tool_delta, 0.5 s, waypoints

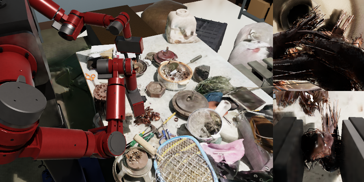R -5 727 650, 8 99 14, 32 11 -94, 18. L -26 747 1079, 14 98 13, 95 -9 -28, 58. Camera 849, 0 68 73, 100 0 0

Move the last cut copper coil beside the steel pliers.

R500500500500500500495 L535491511495505502494
